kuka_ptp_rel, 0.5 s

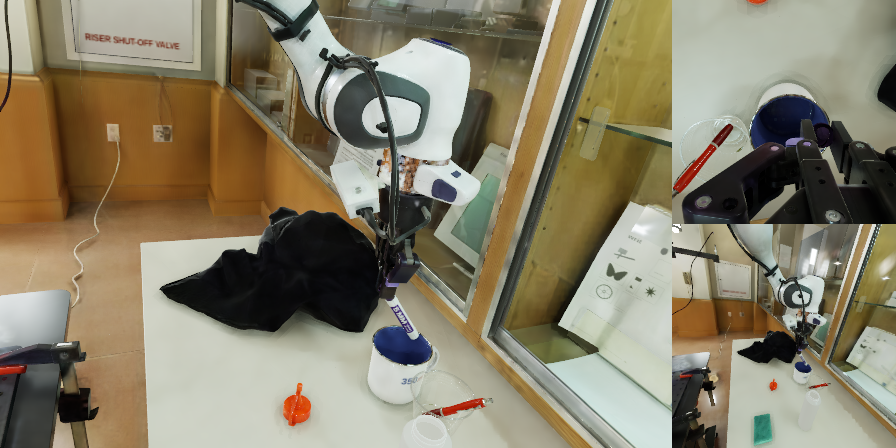R joints 8 32 -8 -107 8 138 9, 638 15 188, -1 3 -100, 25 97 3, 18. Camera 284 -464 545, 43 81 -41, 90 -42 12

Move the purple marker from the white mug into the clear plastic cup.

PTP_REL {A1 -6.16, A2 8.46, A3 -0.69, A4 15.98, A5 2.67, A6 -13.02, A7 -0.64}
GRIP(0.0)
